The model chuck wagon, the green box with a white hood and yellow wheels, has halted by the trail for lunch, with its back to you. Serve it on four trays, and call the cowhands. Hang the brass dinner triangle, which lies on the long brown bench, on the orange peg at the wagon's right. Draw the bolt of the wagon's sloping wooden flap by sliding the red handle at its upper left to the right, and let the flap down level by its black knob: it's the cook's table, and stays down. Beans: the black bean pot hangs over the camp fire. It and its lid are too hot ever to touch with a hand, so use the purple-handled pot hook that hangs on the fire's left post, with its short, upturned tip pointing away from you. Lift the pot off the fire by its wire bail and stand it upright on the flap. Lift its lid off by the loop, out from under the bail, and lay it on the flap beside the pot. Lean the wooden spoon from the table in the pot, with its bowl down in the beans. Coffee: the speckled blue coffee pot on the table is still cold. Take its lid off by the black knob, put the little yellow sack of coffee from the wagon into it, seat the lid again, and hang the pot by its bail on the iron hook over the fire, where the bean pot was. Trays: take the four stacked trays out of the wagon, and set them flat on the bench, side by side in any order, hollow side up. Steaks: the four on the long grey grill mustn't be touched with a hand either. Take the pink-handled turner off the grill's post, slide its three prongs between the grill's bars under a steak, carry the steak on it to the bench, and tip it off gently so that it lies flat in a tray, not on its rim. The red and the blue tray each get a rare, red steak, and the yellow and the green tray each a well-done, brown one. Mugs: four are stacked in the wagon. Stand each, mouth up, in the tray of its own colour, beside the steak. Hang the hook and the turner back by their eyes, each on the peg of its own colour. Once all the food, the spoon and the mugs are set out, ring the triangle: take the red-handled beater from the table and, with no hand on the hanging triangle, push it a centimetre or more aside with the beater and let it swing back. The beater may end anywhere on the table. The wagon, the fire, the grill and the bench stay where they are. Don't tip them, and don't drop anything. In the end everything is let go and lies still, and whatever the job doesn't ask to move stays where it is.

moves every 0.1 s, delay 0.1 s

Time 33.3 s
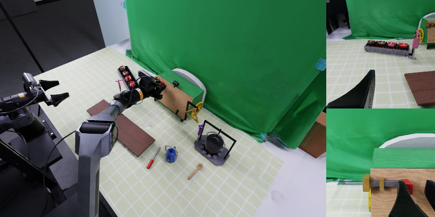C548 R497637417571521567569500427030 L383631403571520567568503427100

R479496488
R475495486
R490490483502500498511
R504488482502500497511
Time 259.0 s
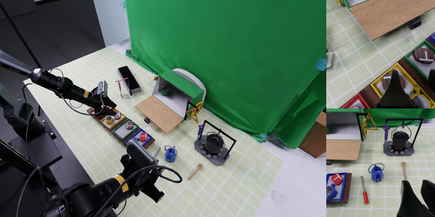C548 R495619307559556558570500428020 L444650387570571511519497402044

L535499523498490504500
L536499524499490504500
L535498525500489503500
L535497526501489502500
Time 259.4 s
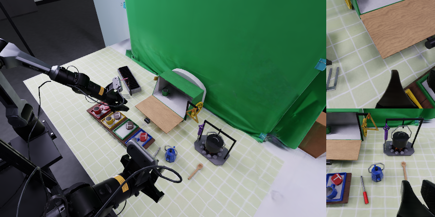C548 R495619307559556558570500428020 L456650394565575516530495405044

L535497526501489502500
L535497526502489502500
L535497526503488501500
L535497527503487499500
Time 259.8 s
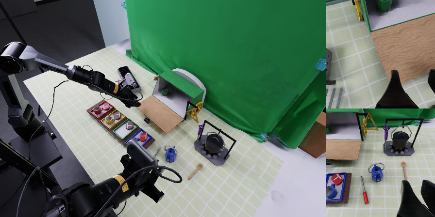C548 R495619307559556558570500428020 L468651402561576524541497409044

L534496526504487499500
L535495526504487497505
L534495524505487497505
L531494521505488496500
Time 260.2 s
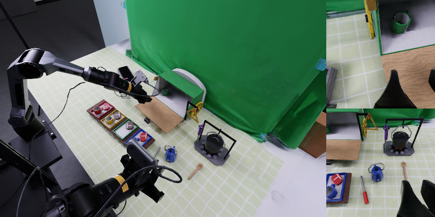C548 R495619307559556558570500428020 L480652411558573536553499416047

L523494514504491497500
L518494511504492497500
L516493510503493497500
L515493509503493496500
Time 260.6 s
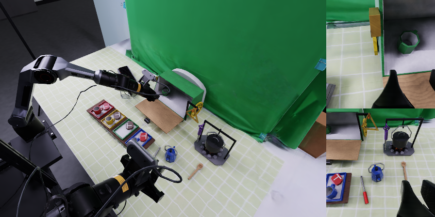C548 R495619307559556558570500428020 L488653417556570544562500421048

L513493507503494497500
L511493505503495497500
L509493504503496498500
L508492504502496498500
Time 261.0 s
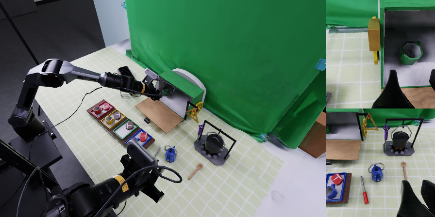C548 R495619307559556558570500428020 L492653419556567549566500425048

L508492504502496498500
L508492504502496498500
L506493502502497498500
L503493500
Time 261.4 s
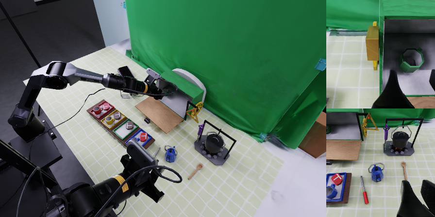C548 R495619307559556558570500428020 L494653421555566551569499427048

L502493499
L502492499
L501492499
L501492499
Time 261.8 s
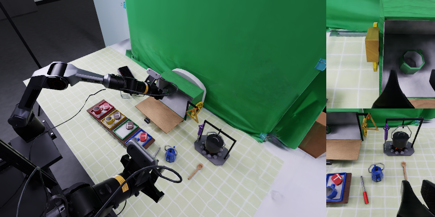C548 R495619307559556558570500428020 L495653421555565552569499428048

L501493499
L501495500
L501496500
L500497500
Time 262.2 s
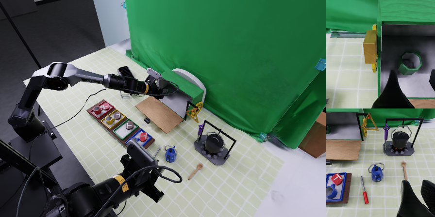C548 R495619307559556558570500428020 L495652421555565553570500428048

hold
hold
L503508501
L505517502500502500500
L507516504
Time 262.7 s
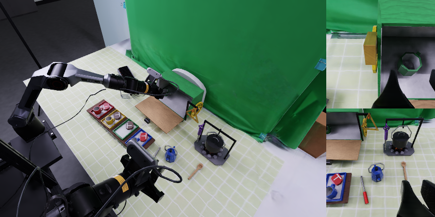C548 R495619307559556558570500428020 L495652421555564553570500428048

L508513505
L509508508
L509504509
L508505510
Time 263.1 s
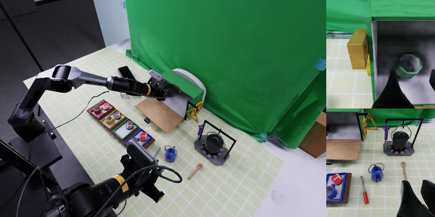C548 R495619307559556558570500428020 L498655421556564553569500427048

L506507511
L504507509499500501494
L503507507499499501494
L501507505
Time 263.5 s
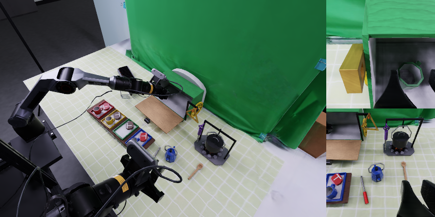C548 R495619307559556558570500428020 L501655424557563552568499427044

L499506504
L498506504
L498506504
L498506504499500501494
L498507503499500501494
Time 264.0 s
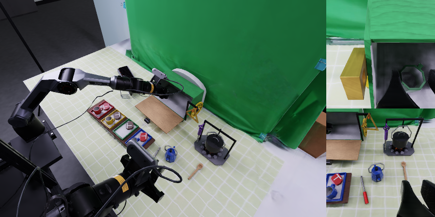C548 R495619307559556558570500428020 L501655424557563553569499427041

L499506502
L499504501
L500503501
hold
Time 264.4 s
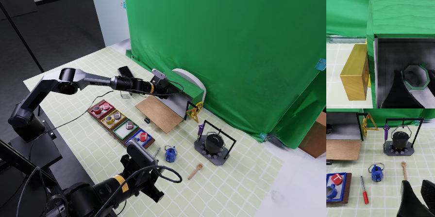C548 R495619307559556558570500428020 L501656425556564553569500427038

L501501499500500500487
L501500498500500500487
L501499499500500500493
L500500500500500500493
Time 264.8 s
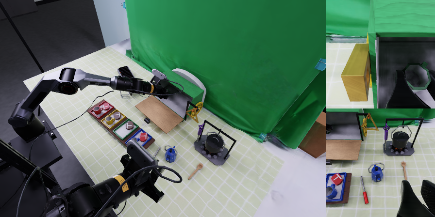C548 R495619307559556558570500428020 L501656425556564552569500427032

L500500500500500500493
L500492500
L500484500
L500485501
L499488501
L498490501
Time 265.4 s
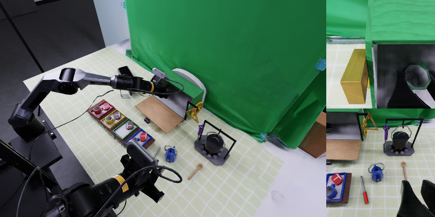C548 R495619307559556558570500428020 L501655425556565552568500427031

L498491502
L498491502
L498491502
L499492501
L499495501
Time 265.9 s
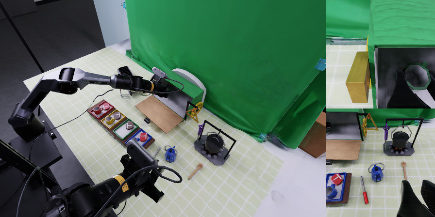C548 R495619307559556558570500428020 L501654425556565552569500427031

L500498500
hold
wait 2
L490495490
L480490480
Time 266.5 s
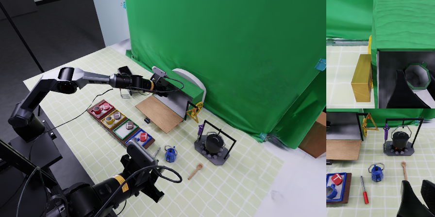C548 R495619307559556558570500428020 L500653425555565552569500428031

L478488475
L479491467499506500490
L478495463497511502490
L479499465496512503504
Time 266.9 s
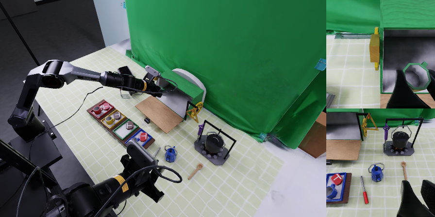C548 R495619307559556558570500428020 L492648419555566552568501427031

L478502464496515504500
L476505462495518504490
L481506467496516504490
L481506466496516502504
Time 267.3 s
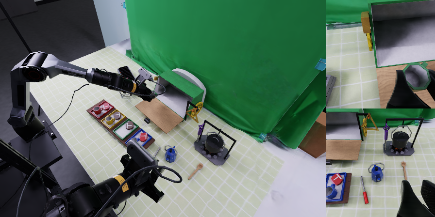C548 R495619307559556558570500428020 L483647409559570540557500418031

L478507463496517502500
L479507464496516501490
L478506462496517500490
L477505461497517499504
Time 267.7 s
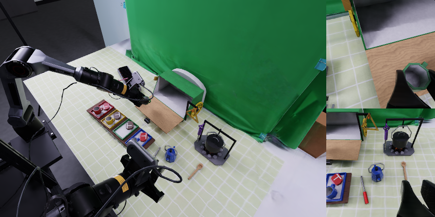C548 R495619307559556558570500428020 L476647400562573528543498410031

L477505462497516498500
L477505461498516497490
L475505461499516496490
L476505463500515496504
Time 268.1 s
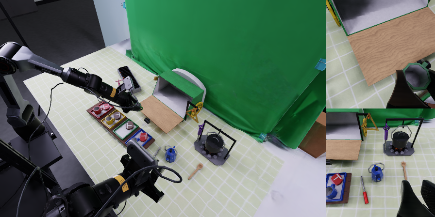C548 R495619307559556558570500428020 L467648389567573515527495404031

L476504463501514495500
L476503463501514495490
L477503465501513495490
L485503475501509496504
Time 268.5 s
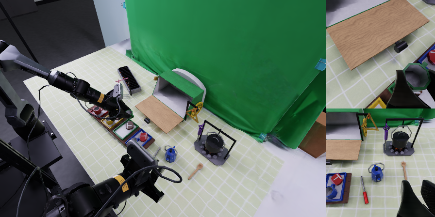C548 R495619307559556558570500428020 L458649379571570505512495401031

L488503479502508496500
L488503480502507496490
L488503481502506497490
L489503484502505497504
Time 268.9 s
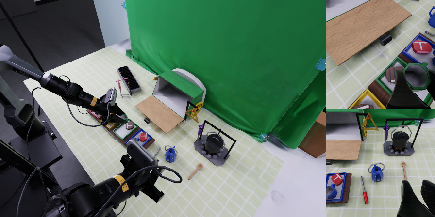C548 R495619307559556558570500428020 L454649372574567500503497400031

L491503487502504497500
L492503488501504498490
L493503489501504498490
L493502490501503498504
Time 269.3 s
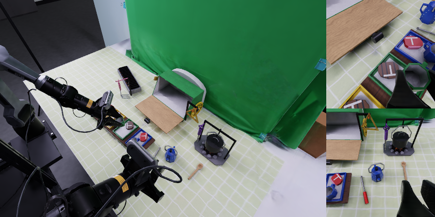C548 R495619307559556558570500428020 L451649369575566498498499400031

L493503490501503498500
L494503491501503498490
L496503494
L498502496500501499504
